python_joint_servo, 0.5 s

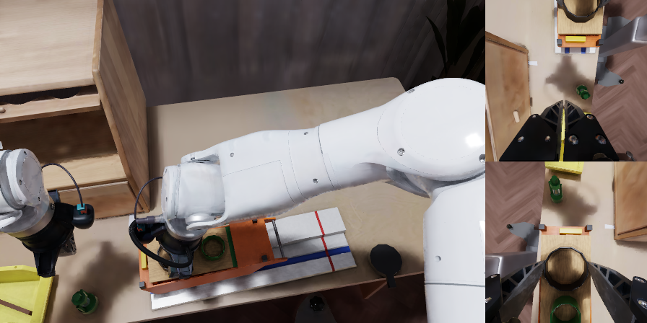R joints 15 -76 -32 -101 82 40 16, 342 87 123, -2 31 -95, 100 8 0, 70. L joints -51 -43 73 -112 -51 30 -46, 356 274 169, 0 0 -100, -100 -8 0, 0. Camera 88 -12 817, 54 -8 -84, -14 -99 0
right.servo_j([0.259, -1.332, -0.558, -1.756, 1.434, 0.706, 0.277])
right.gripper.move(0.070)
left.servo_j([-0.891, -0.759, 1.274, -1.959, -0.885, 0.524, -0.805])
left.gripper.move(0.000)

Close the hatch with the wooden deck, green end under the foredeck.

right.servo_j([0.267, -1.345, -0.570, -1.756, 1.436, 0.723, 0.272])
right.gripper.move(0.029)
